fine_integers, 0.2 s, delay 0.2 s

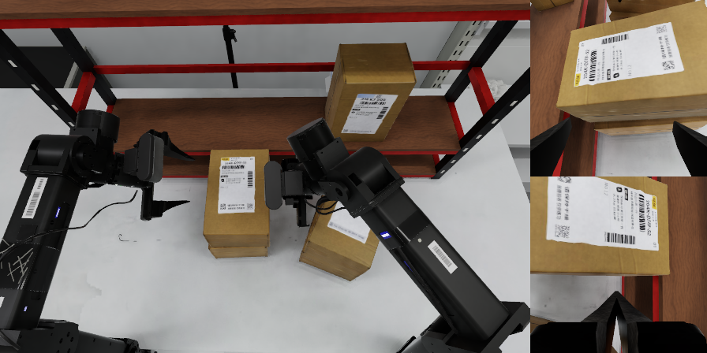R 345 -31 215, 37 43 -83, 91 2 41, 0. L 342 167 225, 18 -70 -69, -97 -1 -24, 87. Camera 66 -15 795, 45 3 -89, 1 -100 -3
34471,-3091,21523,-19927,-22331,-9178,0,34193,16664,22482,17508,-19047,9757,8672

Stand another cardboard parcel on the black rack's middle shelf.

35863,-2912,20199,-20082,-22523,-9836,0,35046,16360,21210,17020,-19723,11173,3036
